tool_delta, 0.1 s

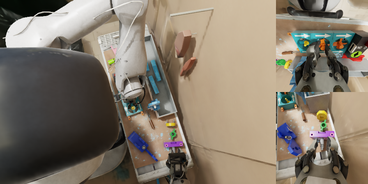R 174 1002 -91, -4 57 82, 100 -2 6, 29. L -49 1011 172, -8 100 -3, -36 0 93, 13. Camera 1056, 0 98 19, 100 0 0

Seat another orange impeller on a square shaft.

R500500500500500500501 L500500505500500500487
